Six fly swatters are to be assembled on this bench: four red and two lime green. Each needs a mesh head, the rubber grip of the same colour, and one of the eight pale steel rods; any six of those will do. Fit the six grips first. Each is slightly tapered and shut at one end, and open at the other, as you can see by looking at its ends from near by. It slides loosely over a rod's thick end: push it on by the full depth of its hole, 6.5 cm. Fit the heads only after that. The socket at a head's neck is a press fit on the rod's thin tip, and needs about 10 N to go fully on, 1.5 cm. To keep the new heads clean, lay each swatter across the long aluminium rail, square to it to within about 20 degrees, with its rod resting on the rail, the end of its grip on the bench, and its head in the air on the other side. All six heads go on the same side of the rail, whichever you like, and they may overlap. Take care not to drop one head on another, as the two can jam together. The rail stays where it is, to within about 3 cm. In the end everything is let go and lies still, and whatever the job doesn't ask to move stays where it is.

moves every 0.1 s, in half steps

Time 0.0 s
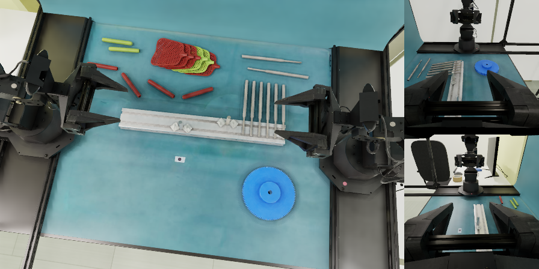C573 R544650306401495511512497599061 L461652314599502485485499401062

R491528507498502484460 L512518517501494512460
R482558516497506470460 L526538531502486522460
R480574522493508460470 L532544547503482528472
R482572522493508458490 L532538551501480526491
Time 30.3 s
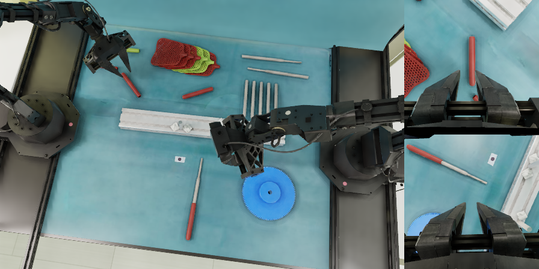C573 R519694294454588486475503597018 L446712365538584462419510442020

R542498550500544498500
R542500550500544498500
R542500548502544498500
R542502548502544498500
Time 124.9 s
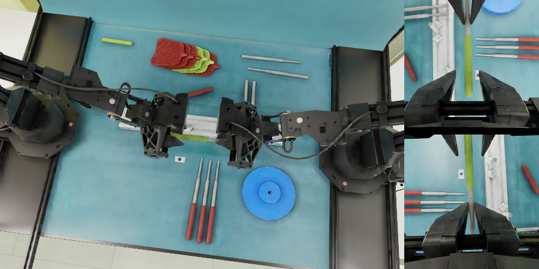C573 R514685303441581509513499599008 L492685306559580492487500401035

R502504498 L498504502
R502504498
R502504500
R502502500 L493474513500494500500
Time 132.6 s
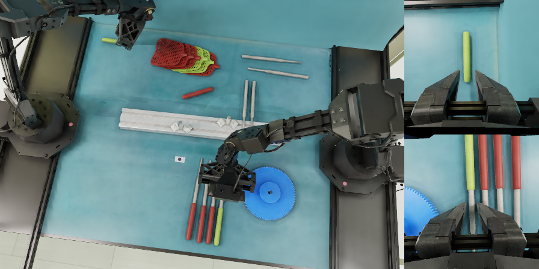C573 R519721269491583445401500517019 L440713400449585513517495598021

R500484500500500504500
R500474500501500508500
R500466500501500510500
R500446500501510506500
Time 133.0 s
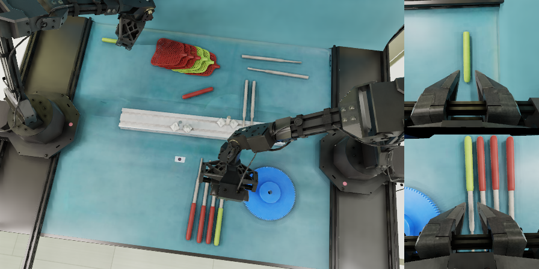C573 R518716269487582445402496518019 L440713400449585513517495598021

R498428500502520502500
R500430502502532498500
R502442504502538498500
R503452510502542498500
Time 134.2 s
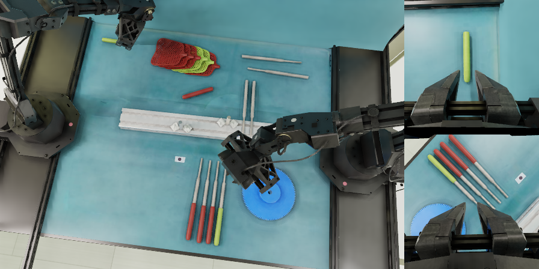C573 R523692281457586471442499582019 L440713400449585513517495598021

R511502557502548498500
R511504557502546498500
R511504559502546498500
R513506559502546498500
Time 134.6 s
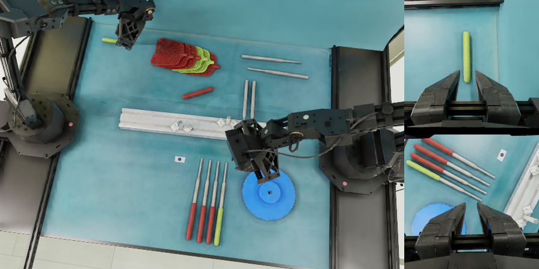C573 R526692290452586484469500595019 L440713400449585513517495598021

R513506559502546498500
R511506559502546496500
R511506559502544496500
R513508559502544496500
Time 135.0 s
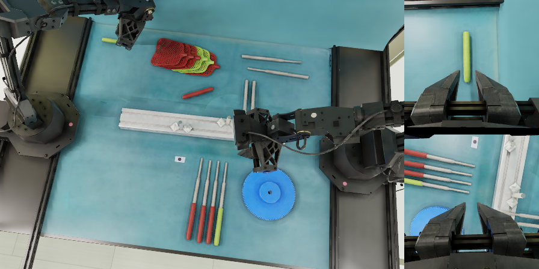C573 R528692299451587498498501600019 L440713400449585513517495598021

R513506559502544496500
R513506559502546496500
R513506559502546498500
R513506559502544498500
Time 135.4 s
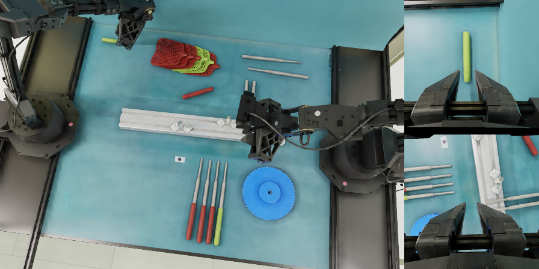C573 R531692308454588511527502596019 L440713400449585513517495598021

R515508559502544496500
R515506559502544496500
R515506559500544496500
R513504559500544498500
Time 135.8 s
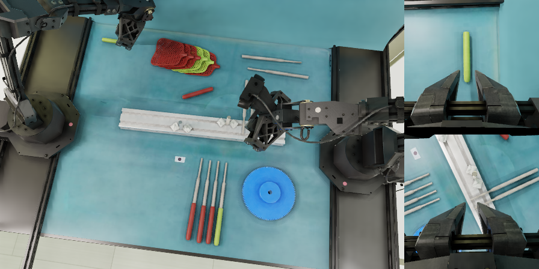C573 R535692317461589522553503585019 L440713400449585513517495598021

R511502559500546498500
R509502559500546498500
R507502560500544498500
R507504560500544498500
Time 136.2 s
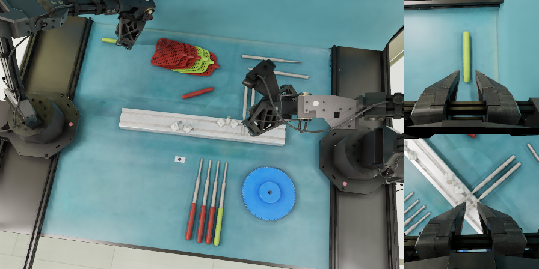C573 R539692326469590531576504565019 L440713400449585513517495598021

R505504560500544498500
R507510560500546498500
R507514558500546498500
R504522556500544500500
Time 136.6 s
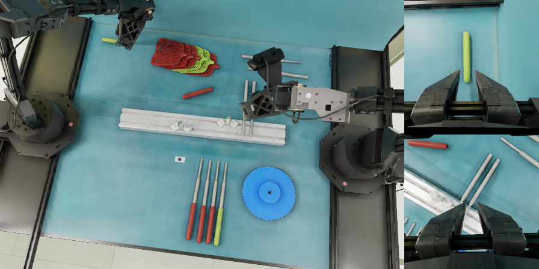C573 R542694335480591536591504541019 L440713400449585513517495598021

R504526554500544500500
R503534548500544500500
R503542540500544500500
R500548532500544498500
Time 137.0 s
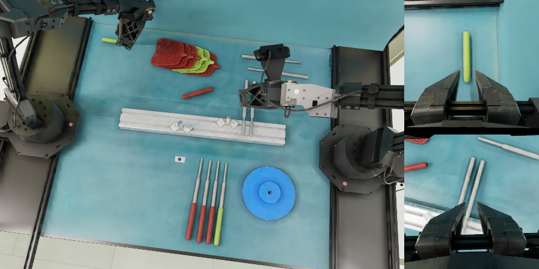C573 R544700341490591539599506512019 L440713400449585513517495598021

R495546523502540498500
R494534517502528498500
R491528513502516500500
R491528511502510500500
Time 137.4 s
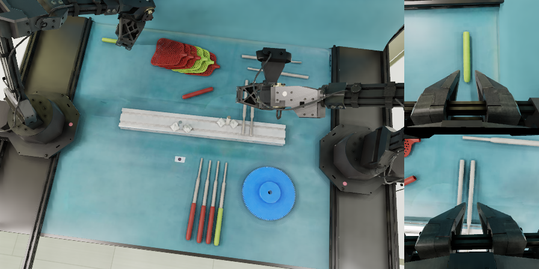C573 R545706342497592540600505494019 L440713400449585513517495598021

R491528511502508500500
R493526509502508498500
R493524509502506498500
R493522507502506498500
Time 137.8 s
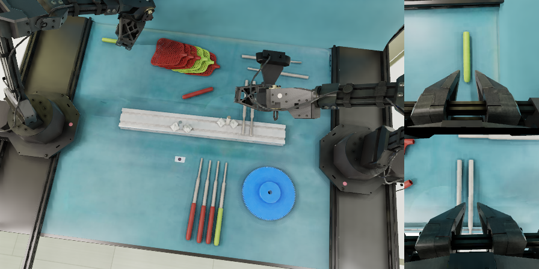C573 R545709343500592540599505489019 L440713400449585513517495598021

R493522507
R493522507502504498500
R493516507
R493510505
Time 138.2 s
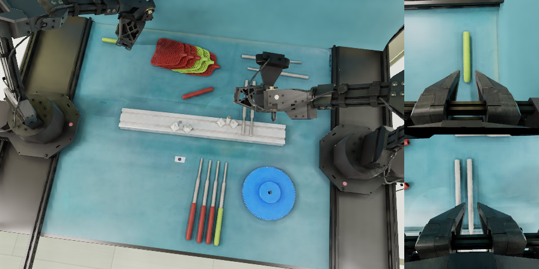C573 R545712343501592540599505486019 L440713400449585513517495598021

R493506505
R491506505
R491506505
R493506507
R494502505
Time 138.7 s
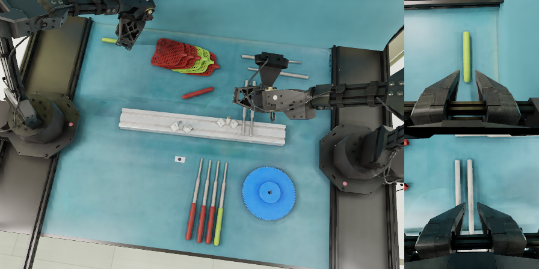C573 R545713343501591540599505486019 L440713400449585513517495598021

R494502503
R496500502
hold
hold
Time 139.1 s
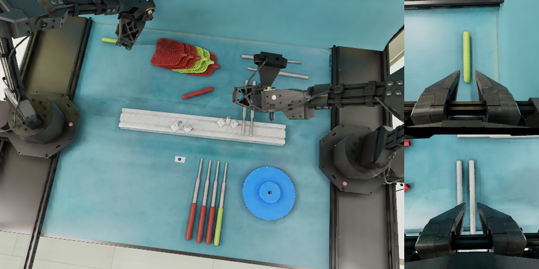C573 R544713344501591541599505486019 L440713400449585513517495598021

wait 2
R500504498 L496512500498498502500
R500510496 L492524501496498504500
R500512496500498496500 L486534502493496509500
R502514496 L486538504493496509500
R502510496 L488530503495496507500
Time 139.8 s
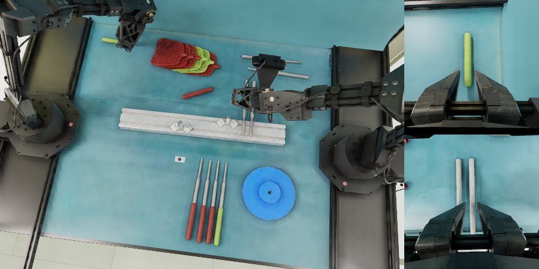C573 R544714343502591541599503487019 L438717400447584511517498599021

R500510498500500496500 L492526503496498504500
R500514498 L494522505496498504500
R500516498498500496500 L496524504496498504500
R500516500498500496500 L496524502496498504500
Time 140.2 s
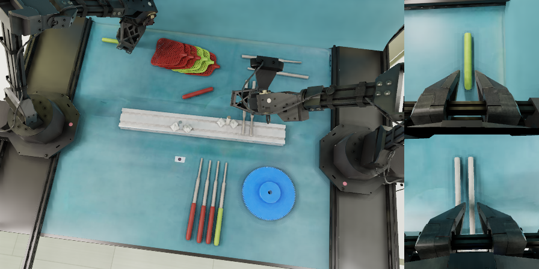C573 R544717343504591540599501486019 L438720400445583509516500599021

R500516500498500496500 L496524502496498504500
R502514500498500496500 L496524502496498504500
R502510500 L496518502
R502504500 L498512502
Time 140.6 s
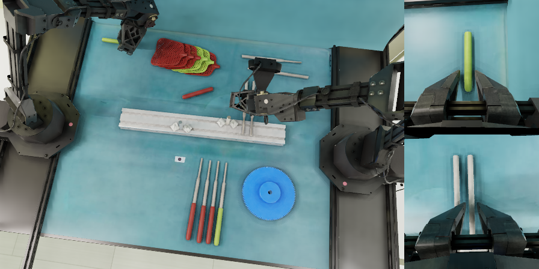C573 R544719343506592539599499486019 L438722400444582508516501599021

L498510502
L496510502
L496510502
L496508502
L496506502
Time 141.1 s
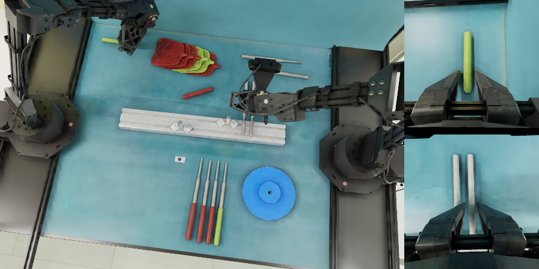C573 R544719343506592539599499486019 L437722400443582508516502599021

hold
hold
hold
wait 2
R500500500500500500482 L500500500500500500480
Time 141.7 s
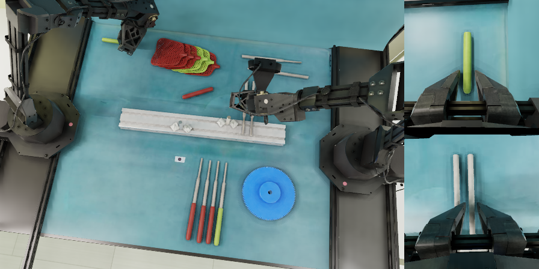C573 R544719343506592539599499487014 L437723400443582507515502599017

R500500500500500500482 L500500500500500500480
R500500500500500500493 L500500500500500500489
R500500500500500500493 L500500500500500500489
R500500500500500500493 L500500500500500500489
R500478500 L500456500500502500490
R500456500 L500412500500506500490
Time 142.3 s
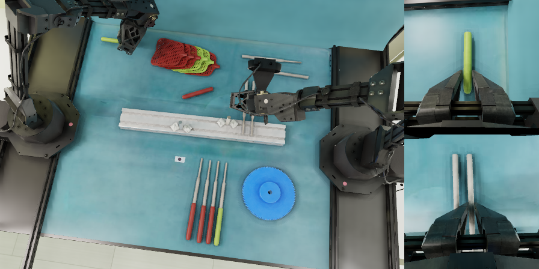C573 R545718343507592539599498487008 L437720400442581507516503599012

R498438500502500500493 L504396502502520498490
R496432502502498502493 L506404501502534498490
R496440500502490502493 L511418491502544498490
R496448498502484504493 L512424479502548500490
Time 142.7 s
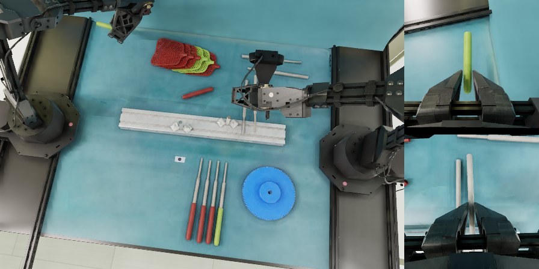C573 R544709343506592539600497491008 L437705401445582517534503594012

R495454494504480504493 L516434466502548500490
R495456493504480504493 L519442458502550498490
R495458489504478502493 L524456445502550498490
R496462484504478502493 L525466439500550500490
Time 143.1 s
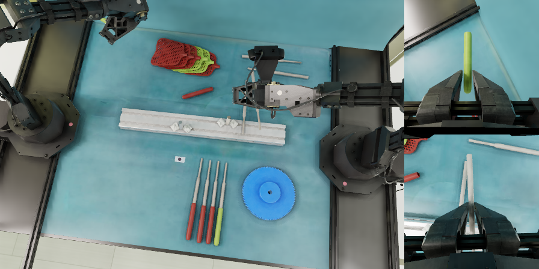C573 R543702342500591541600498504008 L441696394453582532559502581012

R496464480504478502493 L527478435500548500490
R495468476504478502493 L527486435500548500490
R497472472504478500493 L527490433502550500490
R497474470504478500493 L527492433502550500490
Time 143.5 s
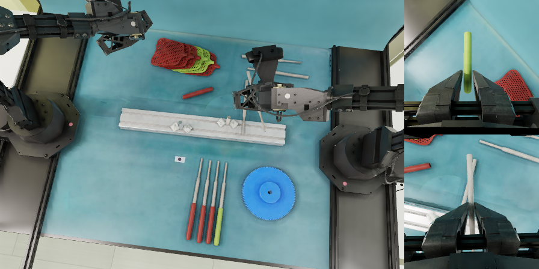C573 R541696339494590543599499517008 L445693383464583543579502562012

R496478468504478500493 L526492431500550500490
R496482468502478500493 L527494433500550500490
R496484466502478502493 L525494433500548500490
R496488466504478502493 L524496431500548502490
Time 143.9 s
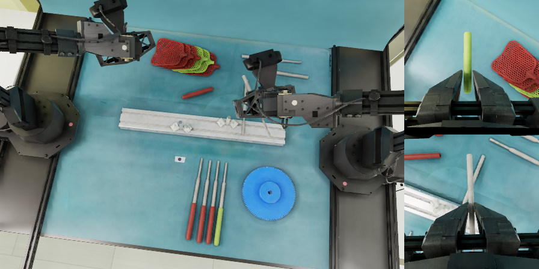C573 R540693333488589543596499530008 L450691372478583551593502537012

R494490462504478502493 L526496431500550502490
R492492465504476502493 L526496431500550502490
R492492465504476502493 L526496431500550500490
R492492465504476502493 L526496431500550500490
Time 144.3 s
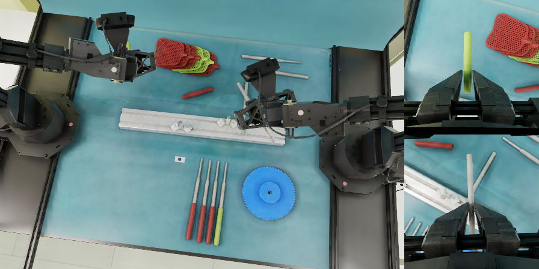C573 R538691327481588543591499542008 L454690360493583555599502510012

R494494462504478500493 L526496431500550500490
R492494463502478502493 L527498433502550500490
R492494463502476502493 L524498431502550502490
R494494464502476502493 L526498431502550502490
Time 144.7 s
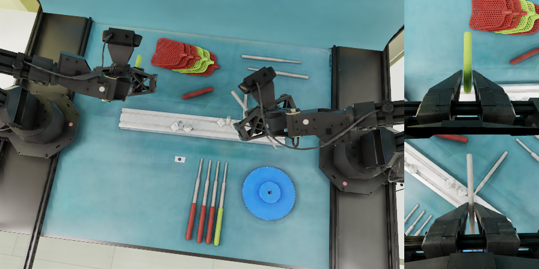C573 R536690322475588541584499554008 L459688349509583555598501482012

R494494462504476502493 L526498431500548502490
R492496463504478502493 L526498431500550500490
R492494463504478502493 L524498431500550500490
R492494465502476502493 L524498429502550500490
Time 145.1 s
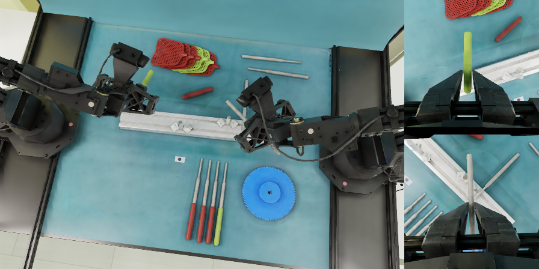C573 R534688315469587539576498565008 L463687338524583550589501455012

R492494465502476502493 L526498427502550502490
R494494464502478502493 L526498427502550502490
R494496462502478502493 L526498429500550500490
R493494460502478504493 L528494426498548498490
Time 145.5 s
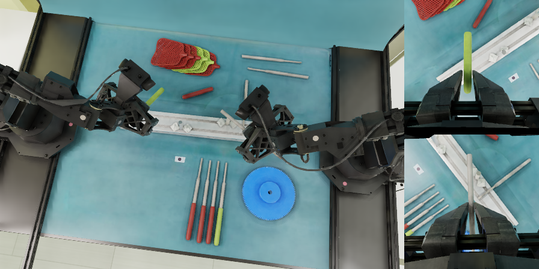C573 R532687309463586535567498574008 L467687327536583542573503432012

R493496460502476504493 L528494424498548498490
R492496463502476504493 L529494422500548498490
R490494465502476502493 L533490422498550498490
R492494465502478502493 L533490422498550498490
